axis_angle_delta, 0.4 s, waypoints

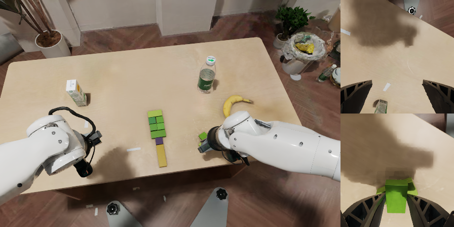R 454 -158 30, 31 16 -94, -45 89 0, 26. L 428 255 132, 30 17 -94, -48 88 0, 70. Camera 175 13 772, 47 -6 -88, -11 -99 1

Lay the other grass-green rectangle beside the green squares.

right position: 0.0 0.3 0.9; rotation: 0.27 -0.39 0.88 0.1; gripper: 1.8
left rotation: 0.01 0.22 -0.98 0.1; gripper: 7.0
